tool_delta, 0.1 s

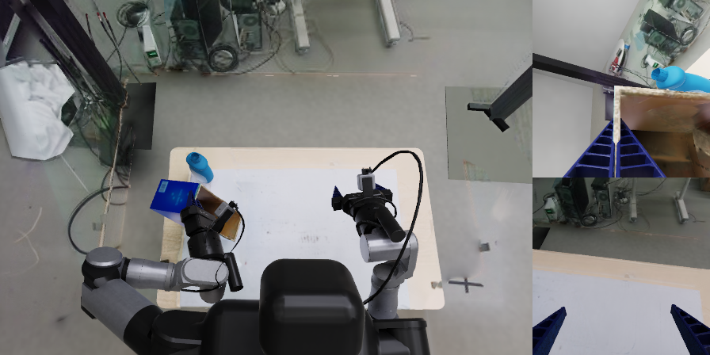R 246 1089 375, -13 59 79, 99 1 16, 103. L -229 1065 345, -26 25 93, 46 88 -10, 4. Camera 1389, -1 94 35, 100 1 0

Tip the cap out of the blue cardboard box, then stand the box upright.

L507514499505504518496
